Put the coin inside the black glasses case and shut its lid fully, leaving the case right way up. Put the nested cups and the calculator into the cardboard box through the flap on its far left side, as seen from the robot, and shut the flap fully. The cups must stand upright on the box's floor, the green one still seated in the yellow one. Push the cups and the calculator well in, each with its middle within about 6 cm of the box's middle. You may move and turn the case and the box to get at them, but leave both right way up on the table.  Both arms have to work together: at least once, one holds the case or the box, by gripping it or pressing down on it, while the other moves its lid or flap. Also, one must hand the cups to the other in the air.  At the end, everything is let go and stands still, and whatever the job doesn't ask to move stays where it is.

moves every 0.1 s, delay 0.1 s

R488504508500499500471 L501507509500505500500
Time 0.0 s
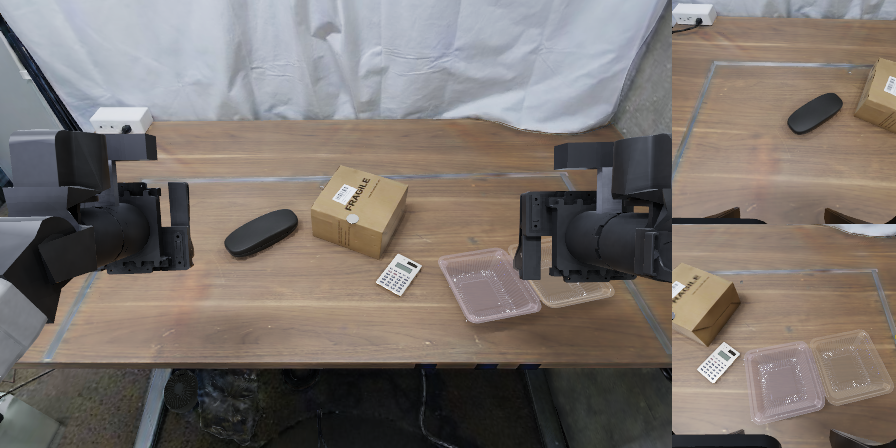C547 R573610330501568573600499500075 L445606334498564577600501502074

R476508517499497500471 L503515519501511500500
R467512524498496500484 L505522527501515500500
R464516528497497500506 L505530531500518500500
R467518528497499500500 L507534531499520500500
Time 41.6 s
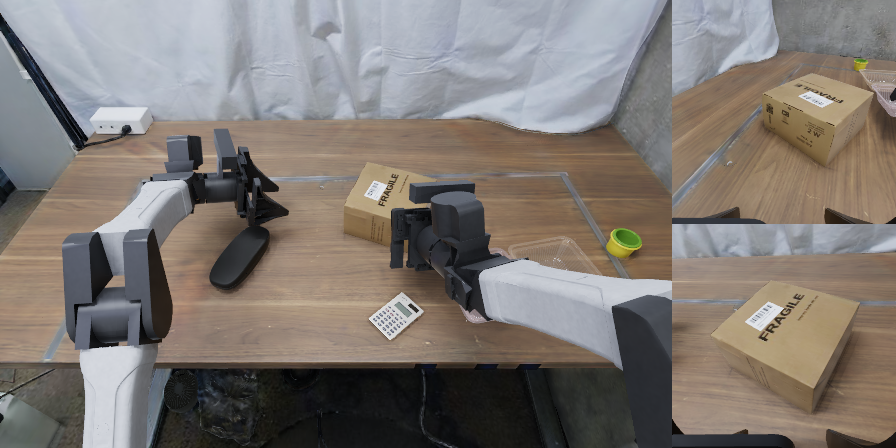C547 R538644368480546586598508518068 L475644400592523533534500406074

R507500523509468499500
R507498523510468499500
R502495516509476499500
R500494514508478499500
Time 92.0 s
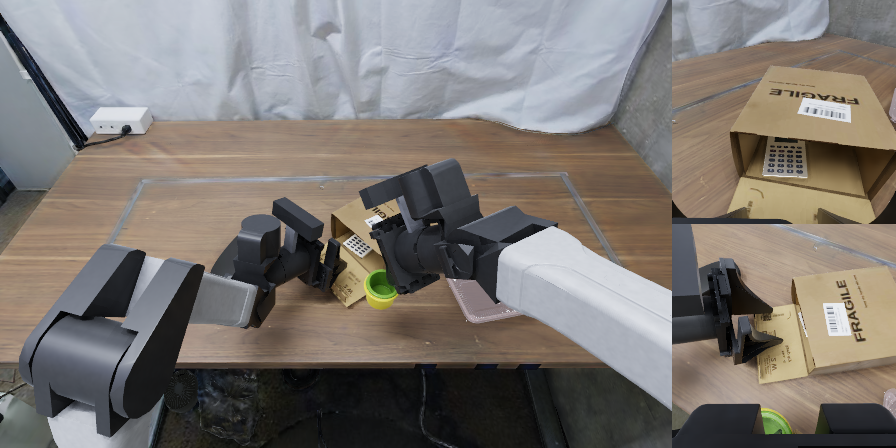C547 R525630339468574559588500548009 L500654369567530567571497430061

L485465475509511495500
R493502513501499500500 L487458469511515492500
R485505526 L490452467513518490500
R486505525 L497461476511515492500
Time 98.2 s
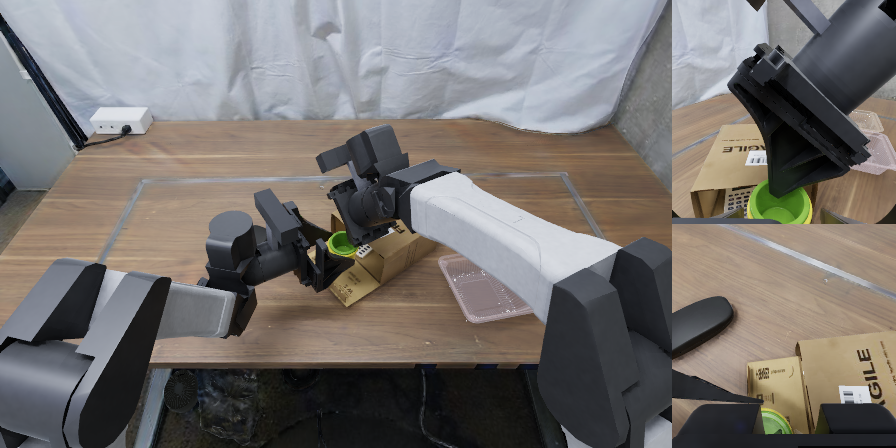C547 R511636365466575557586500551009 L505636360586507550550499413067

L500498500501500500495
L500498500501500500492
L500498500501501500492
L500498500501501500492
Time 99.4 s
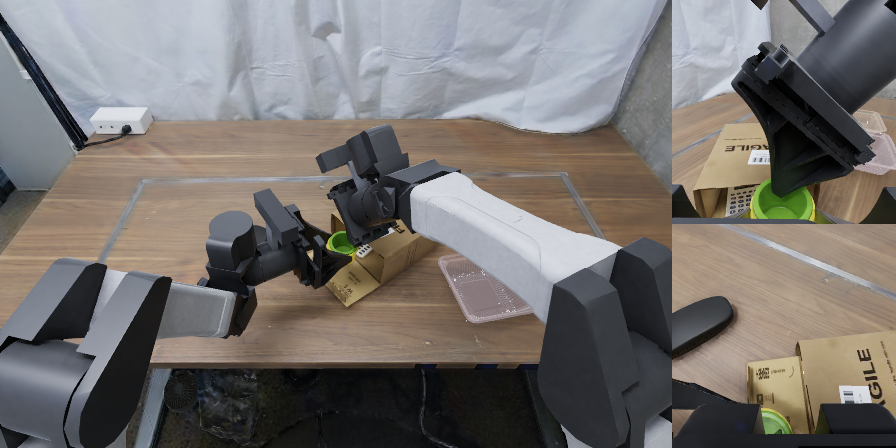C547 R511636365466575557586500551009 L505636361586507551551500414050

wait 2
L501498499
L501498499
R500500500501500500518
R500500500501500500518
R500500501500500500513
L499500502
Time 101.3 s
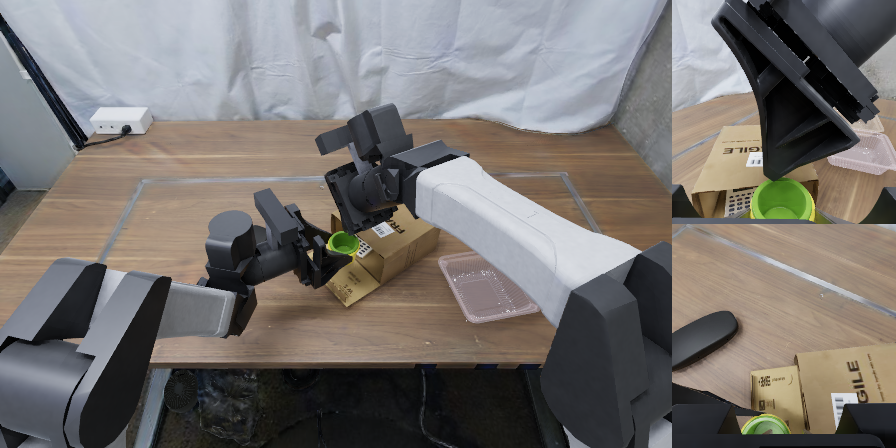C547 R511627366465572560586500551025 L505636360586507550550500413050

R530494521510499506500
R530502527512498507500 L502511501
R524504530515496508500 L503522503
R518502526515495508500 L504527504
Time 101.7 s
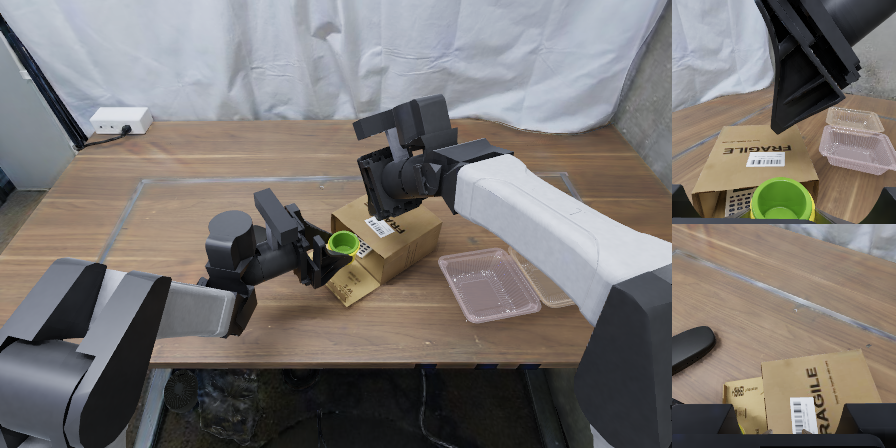C547 R523625373463564567587500549025 L505636361586506550550501413050

R517496528517494510500 L508532506
R521490533520495511500 L512530507
R518489530519495510500 L514522508
R516499526517495508500 L518516510
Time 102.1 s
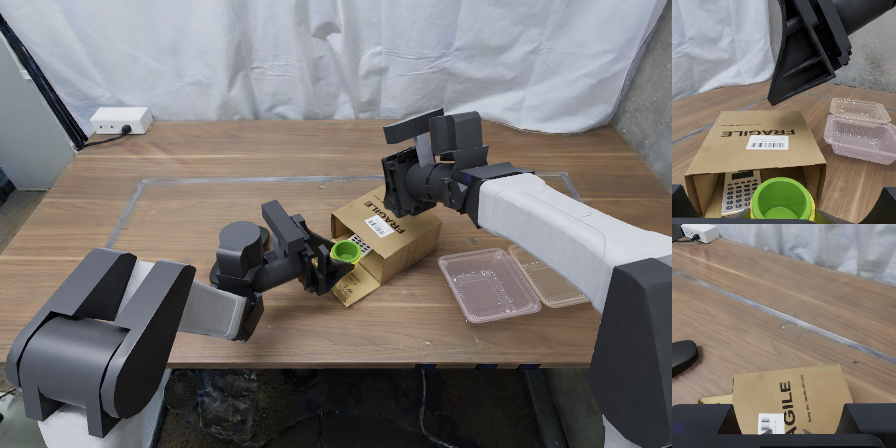C547 R530627381457552573586501550025 L507645363586508550550499413050

R511510522514495507500 L521514512
R504526514510495505500 L524514514
R499538507505496503500 L524515513
R497539503501497501500 L516516508
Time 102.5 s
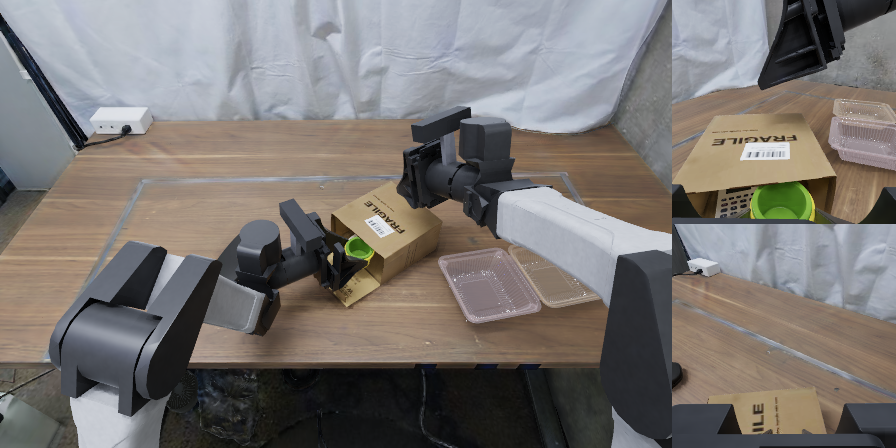C547 R535626387452537579585499552025 L514647367587506549549502413050

R498533501 L513516507
R499522501 L512517507
R499517501 L510516505497500500500
R500519499 L511518503496501500500
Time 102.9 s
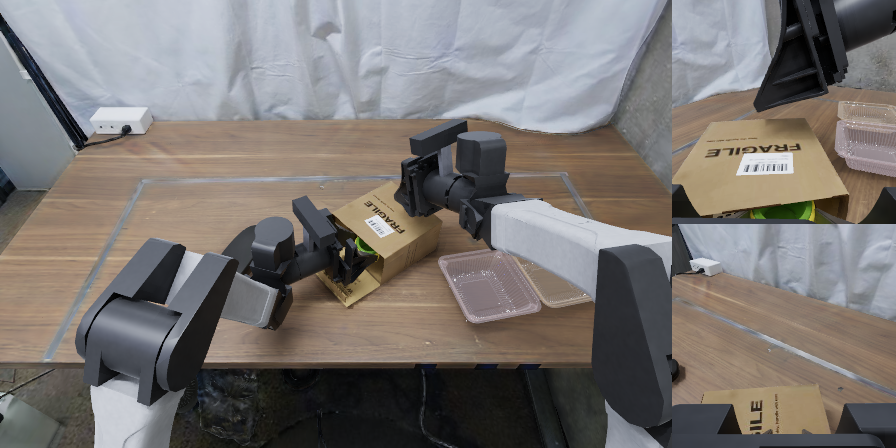C547 R535630388451536579585498553025 L518647371586505550550503413050

R500521498497499500500 L511519501496501500500
R501521497496499500500 L511519502496501501500
R501519498496500499500 L511520500495501501500
R502510499 L510521500495501501500
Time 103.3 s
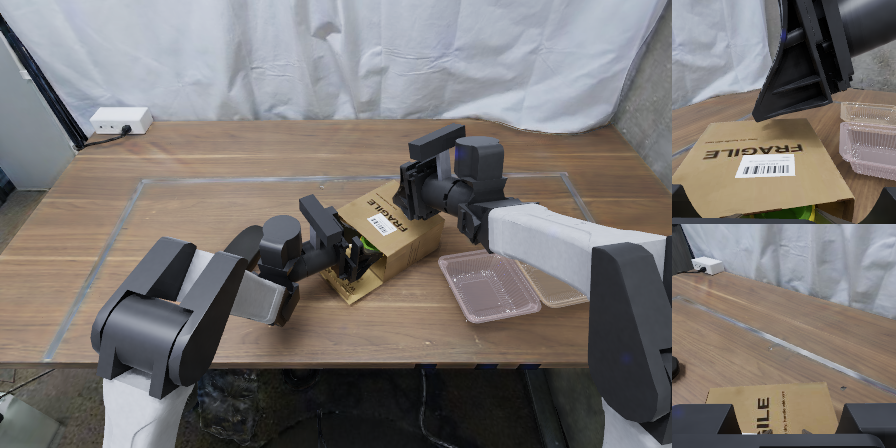C547 R534633388450536579584499554025 L521648373587504550550504413050

R501502500 L508521499495500501500
R501498500 L507523498495500501500
R501498500 L506524497495500501500
R502498500 L505522497495501501500
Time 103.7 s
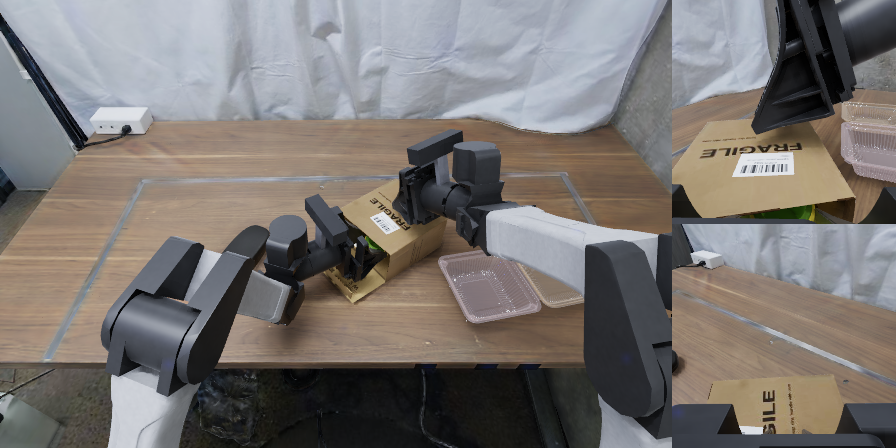C547 R534635388450538578584499554025 L523649373587504550550504413050

R501498500 L503519497495501501500
R501498500 L502516497496501500500
R501498500 L502515497496501500500
R501498500 L502516496496501500500
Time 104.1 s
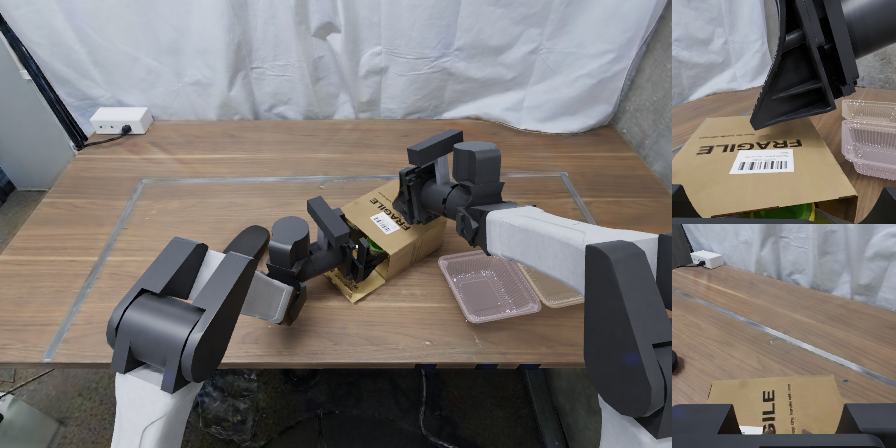C547 R534635388450538578584499554025 L523651374587505550550504413050

R501498500 L502516496496501500500
R501498499 L501514496496500500500
R500498499 L501508497
R500498499 L502502498
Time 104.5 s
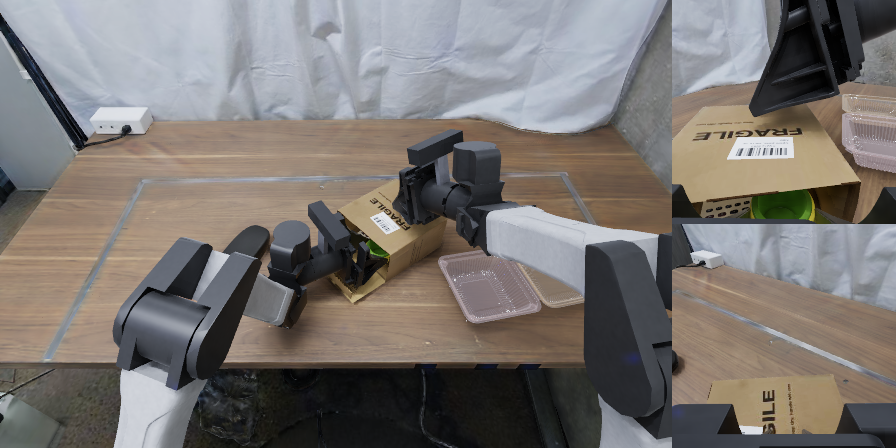C547 R534635388450538578584499554025 L523654373587506550550501413050

R500498499 L501502498
R500498500 L500502498
R500497500 L499502499
R500497500 L499502499
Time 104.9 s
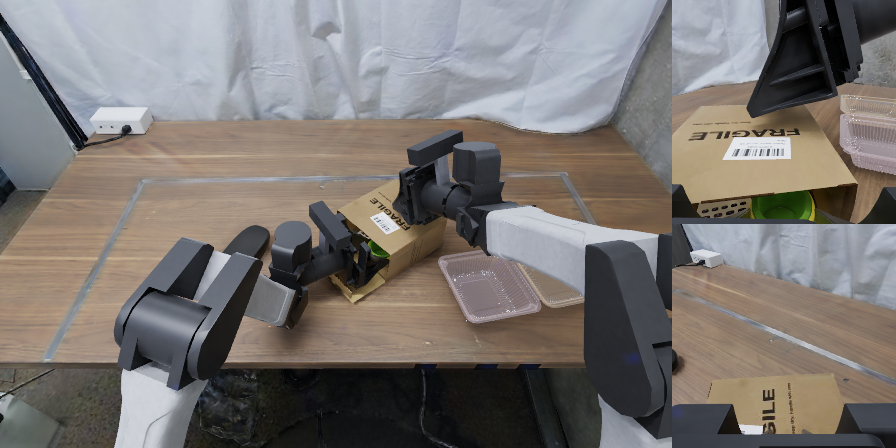C547 R534636388450538578584500554025 L524654373587506549549500413050

R500497500 L499502499
R500497500 L499502499
R500497500 L499502499
R500497500
R500497500
R500497500
R500497500
R500497500
R500497500
R500498500
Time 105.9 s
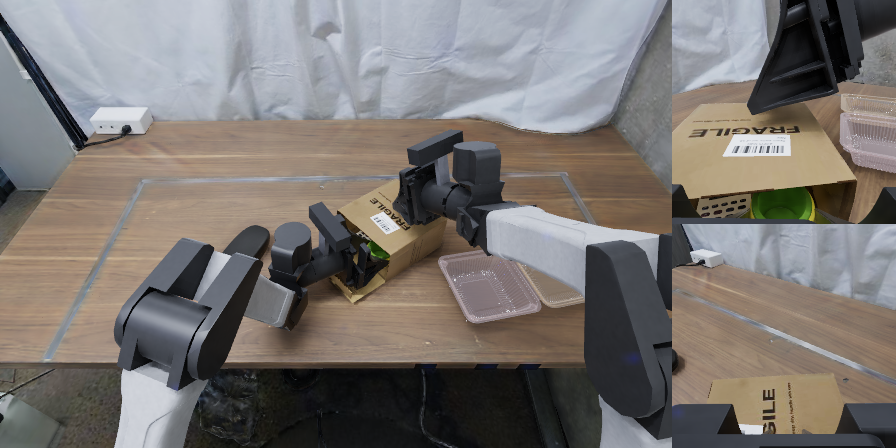C547 R534635388450538578584500554025 L524655373587507549550500413050

hold
hold
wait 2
L500500500500501500514
L500500500500500500512
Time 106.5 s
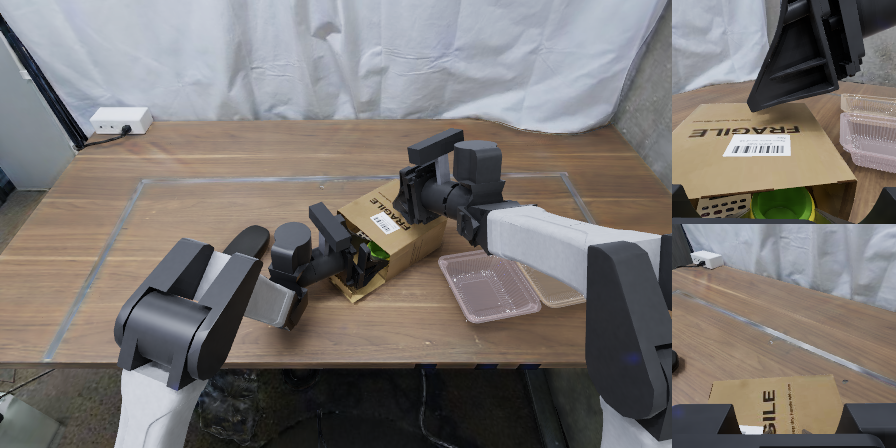C547 R534635388450538578584499554025 L524655373587507549550500413053

L500500500500500500508
hold
hold
hold
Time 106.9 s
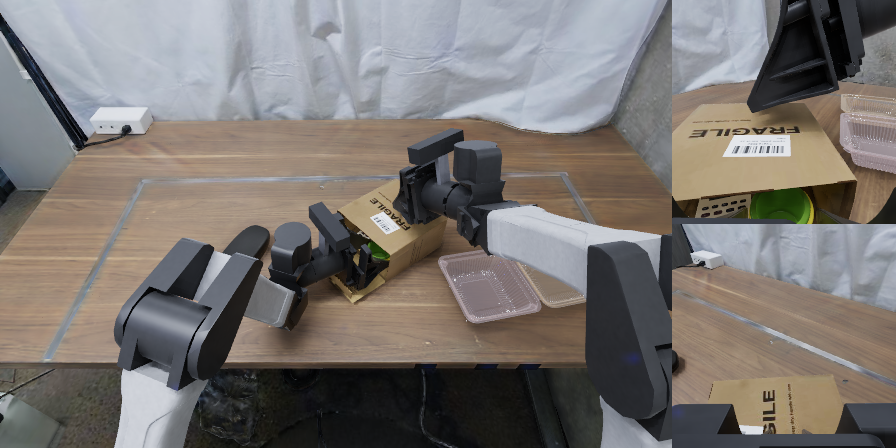C547 R534635388450538578584499554025 L524655373587506549550500413060

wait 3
L493495497
L487490495
L480485491
L476473489
L470463488504500499500
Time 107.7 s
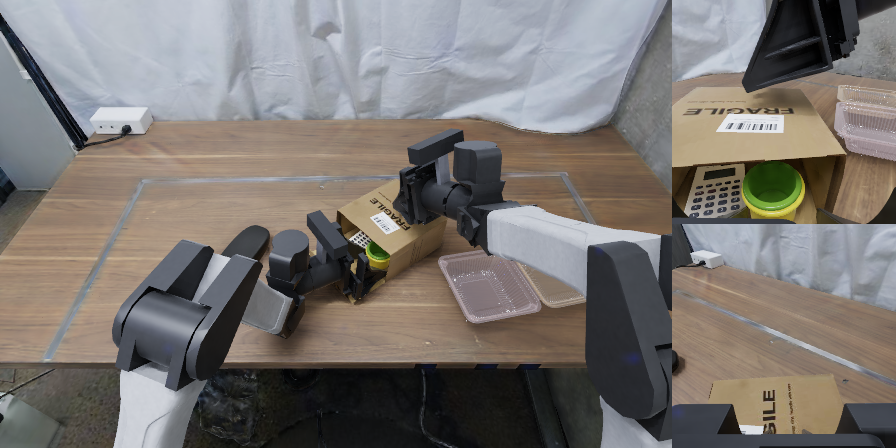C547 R534635387450538578584499554025 L521658369586510549550497413060

L466461487505500499500
L464468483505501499500
L462476480505502499500
L469481482505502499500
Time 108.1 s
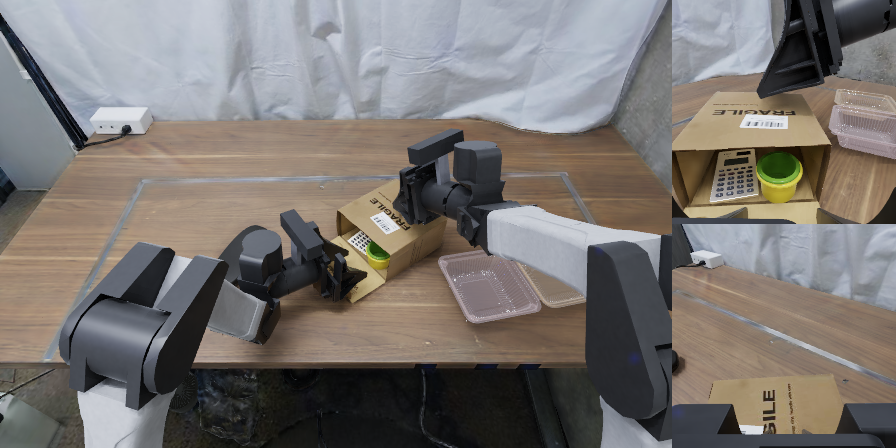C547 R534635387450538578584499554025 L511652364586510551551497414060

L469483482505502500500
L468482481506503500500
L471480482507503499500
R500504500 L471485489507499501500
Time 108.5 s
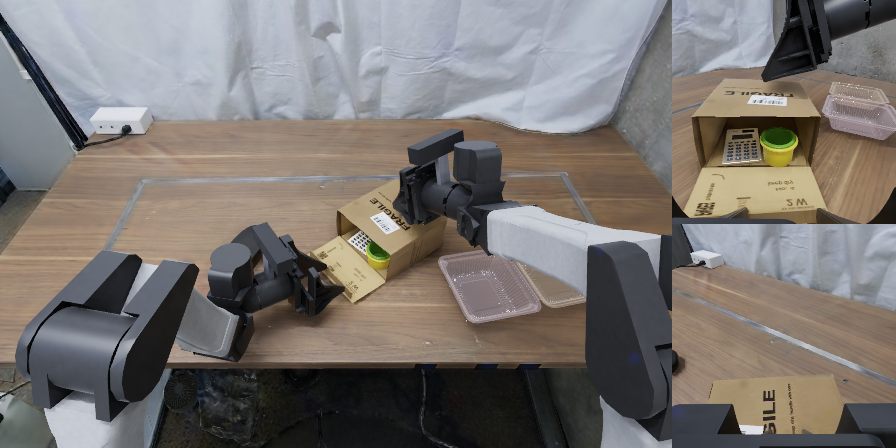C547 R534635387450538578584499554025 L500653357585511551552495414060

R501507499 L474492493506496502500
R502510498 L483499498504493504500
R502511498 L488503504504491504500
R502507500 L492498509505492504500
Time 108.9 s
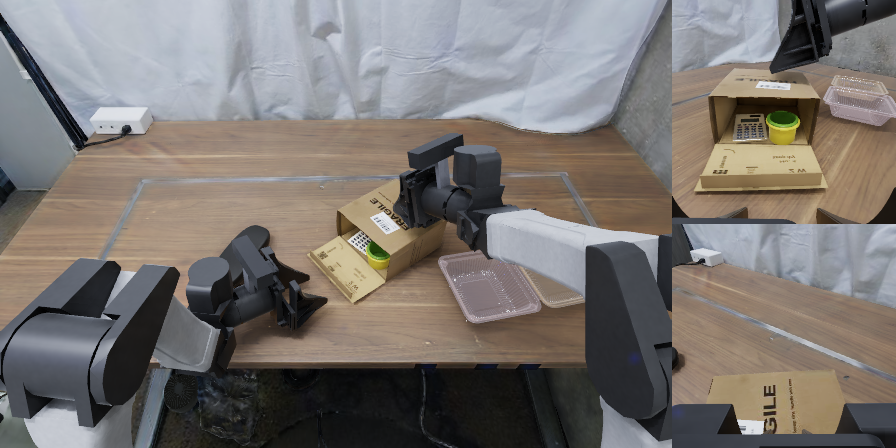C547 R535637387450538578584500554025 L493656353583513554555495416060

R501507501 L494498512505493503500
R501508501 L498502510504495502500
R501509500 L500502508503497501500
R502511500 L502504507
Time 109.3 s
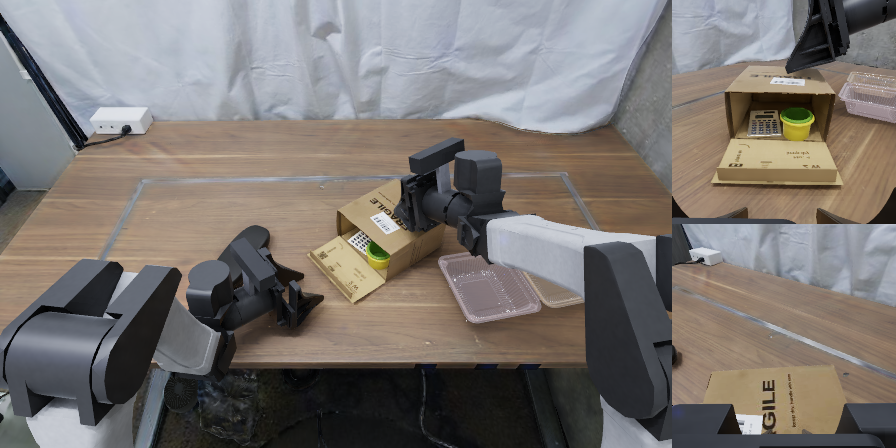C547 R535639386450538578584499554025 L492658355579515560560498420060

R502510500 L502502508
R501511501 L503500509503499501500
R501512500 L504500510504499501500
R501513500 L504499511504499500500
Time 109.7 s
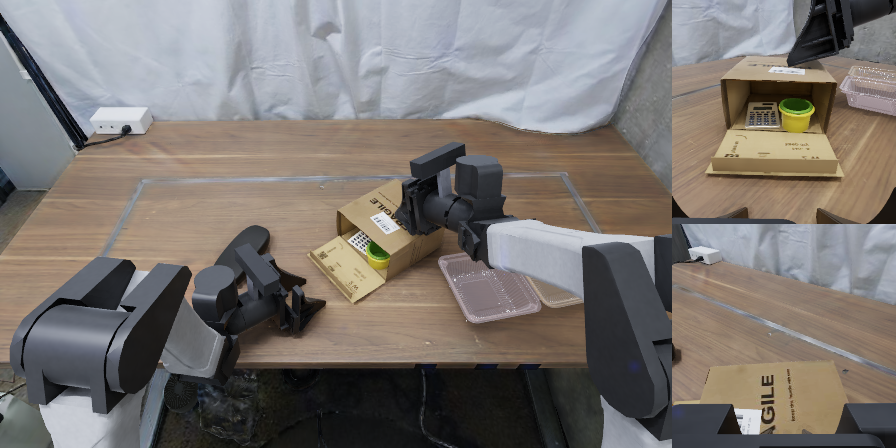C547 R536640386450537579584499554025 L492661355579515559560497420060

R501515499 L504501510503499500500
R501515499 L502501508
R501515499 L502501506
R501516498497499500500 L501501505
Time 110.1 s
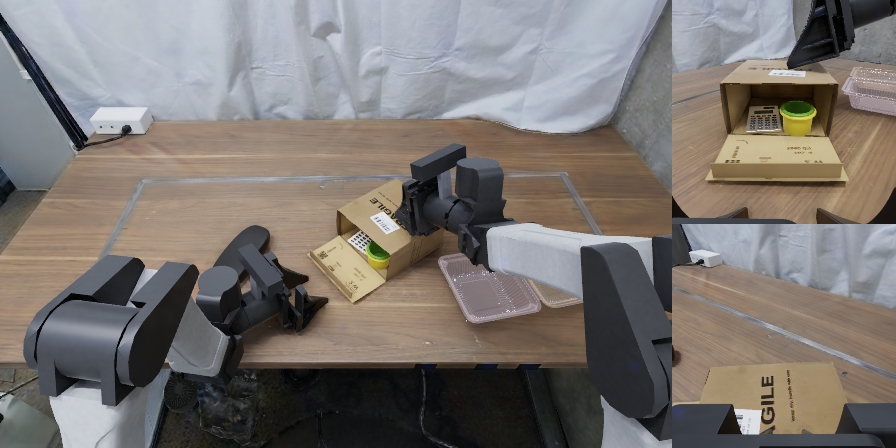C547 R536640386450535579584498554025 L493661357579513560561500420060

R501516498497499500500 L501501505
R501515498497499500500 L501501505
R501515498496500500500 L501501504
R501515498496500499500 L500501503
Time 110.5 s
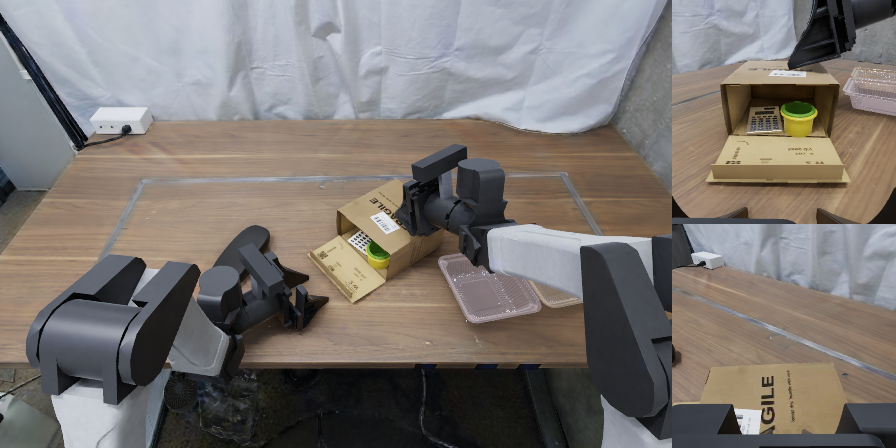C547 R536640386449534579584498555025 L494661358579513561561501421060

R500514498496500499500
R500514497496500499500
R500514496495501499500
R501514496495501499500
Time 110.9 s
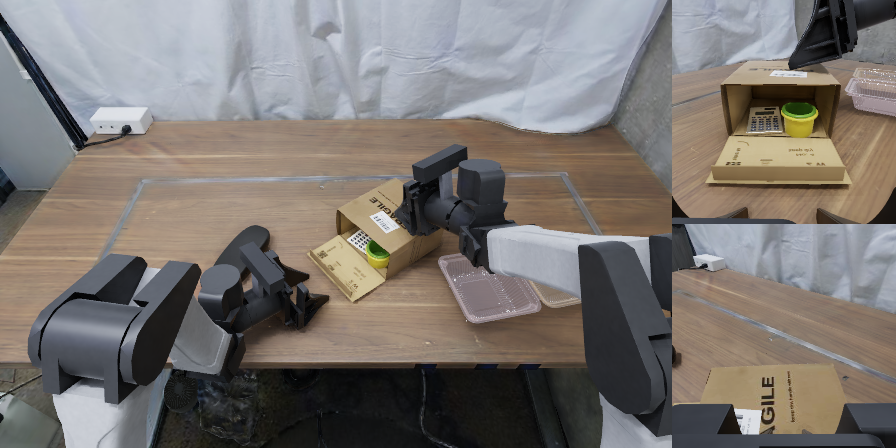C547 R536640387449533579583498555025 L494661358578513561561500421060

R501514496495501499500
R501514496495501499500 L506488502497501503500
R501514495495501499500 L513475504495502506500
R501514495495501499500 L520466510494502508500
R501514495495501499500 L524459514495502509500
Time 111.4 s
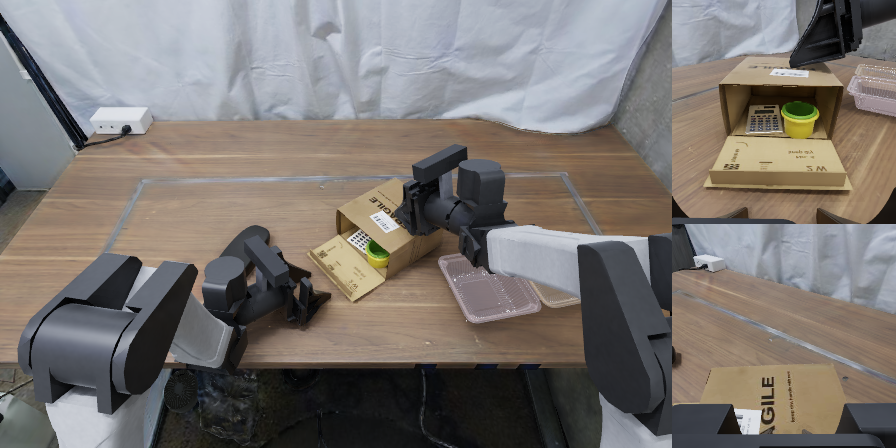C547 R535640387449532579583498555026 L496659359578518560561499421060

R501514495495501499500 L523473523496501508500
R501514495495501499500 L519493525494500507500
R501514495495501499500 L510507517494499506500
R501513495495501499500 L507519514494499505500
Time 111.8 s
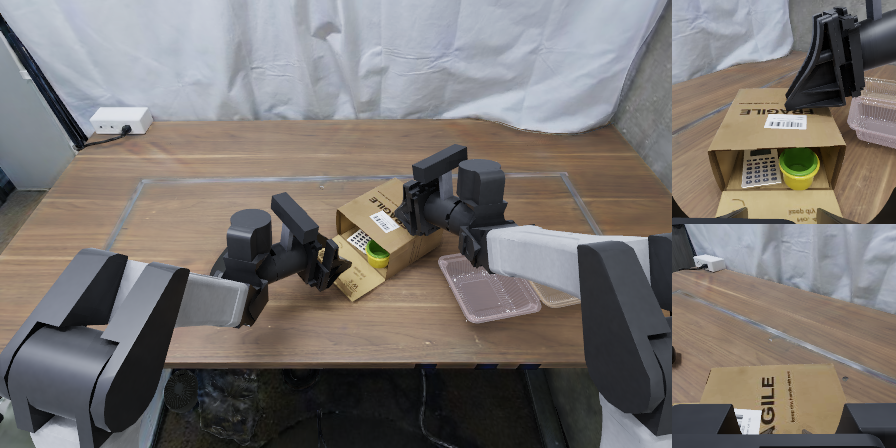C547 R535640387449532579583498555026 L505647368579523557559502419060

R501513495495501499500 L506524511494499504500
R501513495495501499500 L508518514497500502500
R501514495495501499500 L507508511
R501514495495501499500 L506503508
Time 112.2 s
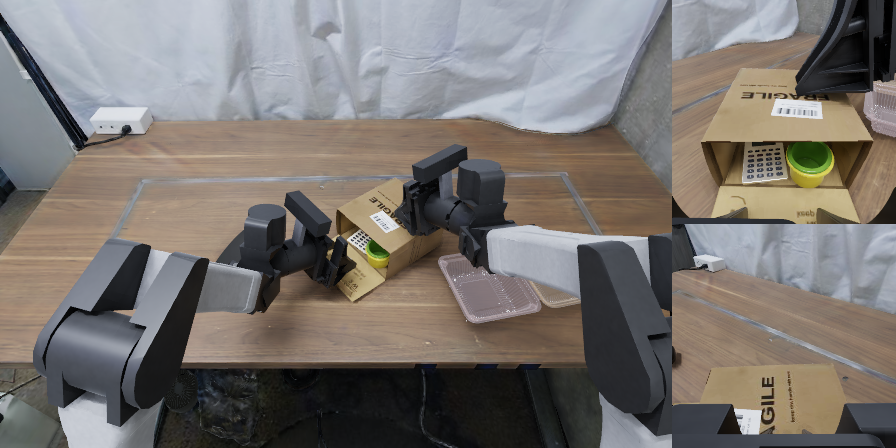C547 R535640387449532579583498555026 L507654371577530556559498420060

R501514495495501499500 L505502507
R501514495495501499500 L506503507503500500500
R501513495495501499500 L505501506503500500500
R501513495495501499500 L505500506504500499500
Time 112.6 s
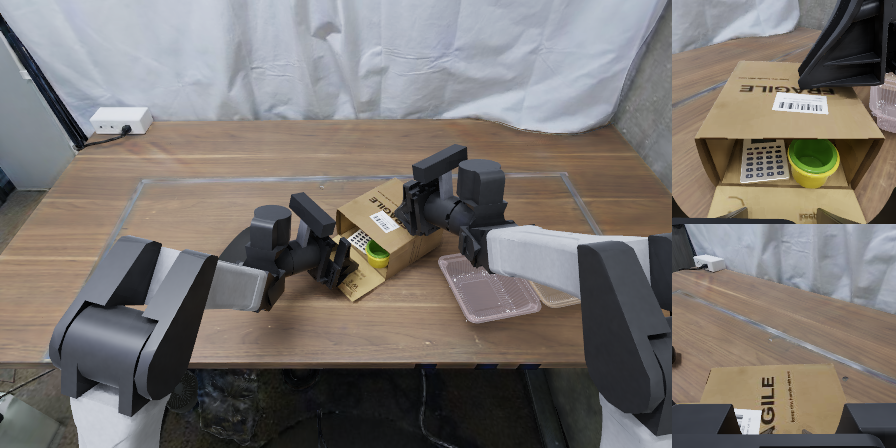C547 R535640387449532579583498555026 L508657372577532556559498420060

R501513495495501499500 L505498507504500499500
R501513495495501499500 L505500508504500499500
R501514495495501499500 L506499509505501499500
R501514495495501499500 L505497507505501498500
